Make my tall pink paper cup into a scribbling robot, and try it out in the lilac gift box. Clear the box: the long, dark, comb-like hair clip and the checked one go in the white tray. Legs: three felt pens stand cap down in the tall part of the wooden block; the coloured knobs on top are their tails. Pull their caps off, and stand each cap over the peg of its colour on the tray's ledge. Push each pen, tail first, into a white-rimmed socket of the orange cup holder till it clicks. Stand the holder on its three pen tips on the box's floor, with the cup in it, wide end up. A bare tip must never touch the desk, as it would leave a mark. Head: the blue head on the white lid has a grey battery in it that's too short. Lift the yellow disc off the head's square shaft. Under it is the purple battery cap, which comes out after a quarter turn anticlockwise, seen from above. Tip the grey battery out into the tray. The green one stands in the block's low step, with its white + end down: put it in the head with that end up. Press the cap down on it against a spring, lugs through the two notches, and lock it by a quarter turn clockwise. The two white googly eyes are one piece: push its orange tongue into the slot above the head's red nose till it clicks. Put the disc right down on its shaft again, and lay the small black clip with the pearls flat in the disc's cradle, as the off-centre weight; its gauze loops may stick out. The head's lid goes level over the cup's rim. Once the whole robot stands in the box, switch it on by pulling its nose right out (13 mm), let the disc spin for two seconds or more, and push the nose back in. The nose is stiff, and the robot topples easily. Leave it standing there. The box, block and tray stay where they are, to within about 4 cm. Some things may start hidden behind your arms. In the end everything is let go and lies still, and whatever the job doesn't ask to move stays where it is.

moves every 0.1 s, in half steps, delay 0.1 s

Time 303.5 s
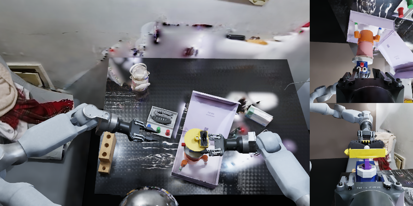C561 R543775355402521507507500600048e635731267 L505767359590544492505509599034e369710308

R512502514
R510500515501498502490
R507500508
R504498507
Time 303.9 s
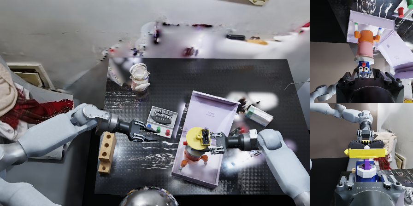C561 R545776357402521505505500600048e635733269 L505767359590544492505509599034e369710308

R502498504
R500498504
R499498503
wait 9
R499502498 L519506497
R497506495 L536512494
